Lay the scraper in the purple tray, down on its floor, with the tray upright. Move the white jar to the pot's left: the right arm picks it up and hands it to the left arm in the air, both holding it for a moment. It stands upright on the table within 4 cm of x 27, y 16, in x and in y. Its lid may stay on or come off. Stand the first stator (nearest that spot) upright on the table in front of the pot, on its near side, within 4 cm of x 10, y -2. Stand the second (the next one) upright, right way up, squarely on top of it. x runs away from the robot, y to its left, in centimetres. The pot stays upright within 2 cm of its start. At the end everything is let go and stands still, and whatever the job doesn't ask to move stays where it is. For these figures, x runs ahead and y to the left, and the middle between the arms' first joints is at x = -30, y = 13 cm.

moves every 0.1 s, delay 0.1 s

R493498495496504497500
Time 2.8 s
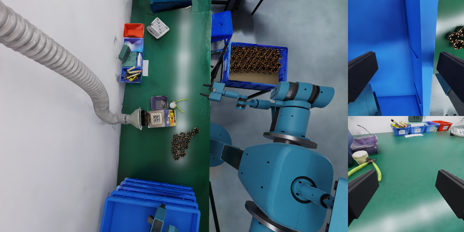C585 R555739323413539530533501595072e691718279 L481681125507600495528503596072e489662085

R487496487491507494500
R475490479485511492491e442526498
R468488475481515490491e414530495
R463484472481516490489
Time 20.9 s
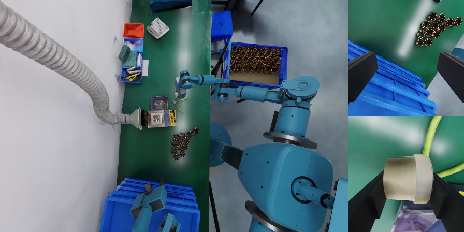C585 R507752317490599486523489403041e585702321 L474668170505599515591489541072e485647110

R506506514503526496490
R504506509502517497490
R502510505501509499490
R501515502
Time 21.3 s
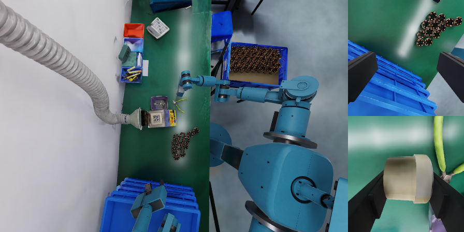C585 R509754323491599493488492401041e586704319 L474668170505599515591489541072e485647110

R501512501e501504494
R501508500e499503494
R500504498500500500518
R500501500500500499518
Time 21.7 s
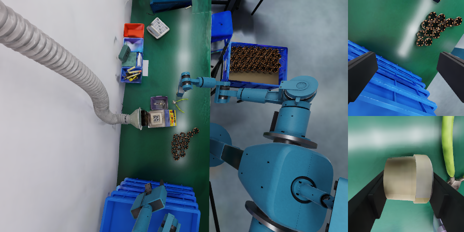C585 R510759323492599494486492401042e587706318 L474668170505599515591489541072e485647110

R499499500500500500515
hold
hold
hold
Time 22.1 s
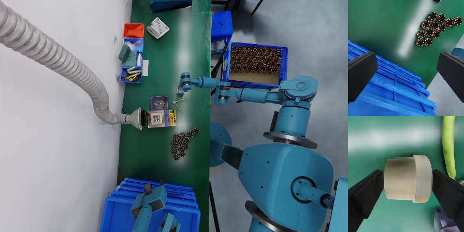C585 R510759323492599493486492401058e587706318 L474668170505599515591489541072e485647110

hold
R500488500500500500505
R500477500500500500505
R499476500502492499505
R499480500503484497500
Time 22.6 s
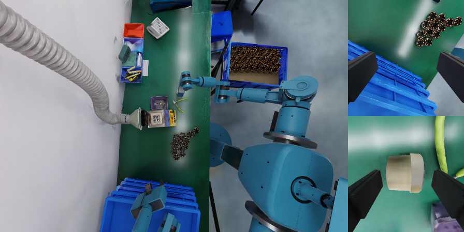C585 R511754322493600494489493401063e585704318 L474668170505599515591489541072e485647110

R499487500505474495500
R500493501508467494500
R500496501508465493500
R500497500508465493500
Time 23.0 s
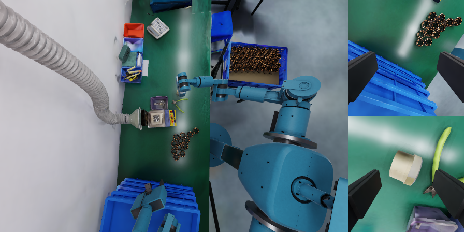C585 R510749322502600501530500405065e580698319 L474668170505599515591489541072e485647110

R499497500508465494500e490493493
R500499500508465494500e493496492
R500500499508465493500
R500500500508465493500
